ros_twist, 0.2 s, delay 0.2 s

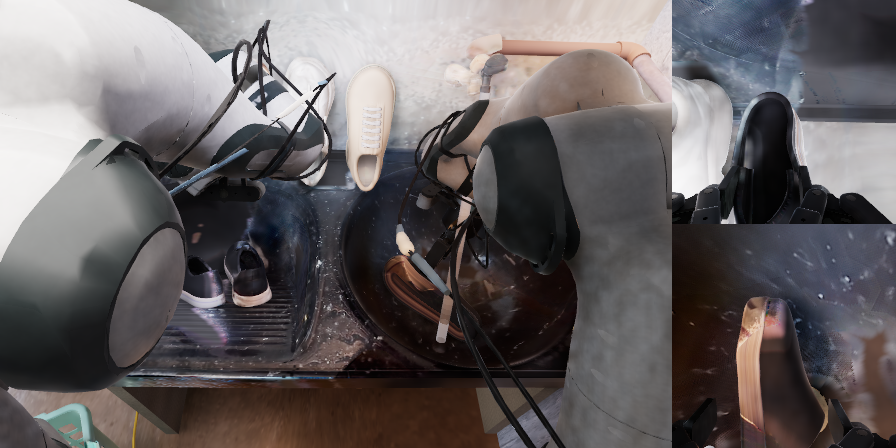R 503 -227 -102, -24 31 -92, 72 -58 -38, 89. L 643 157 132, 76 -9 -64, 8 100 -4, 52. Camera -2 7 707, 61 -2 -79, -1 -100 2

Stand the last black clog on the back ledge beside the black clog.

right_twist: {linear: {x: 0.000, y: 0.000, z: 0.000}, angular: {x: 0.00, y: 0.00, z: 0.00}}
right_gripper: {position: 0.089}
left_twist: {linear: {x: -0.001, y: 0.000, z: 0.001}, angular: {x: 0.02, y: -0.01, z: 0.00}}
left_gripper: {position: 0.012}
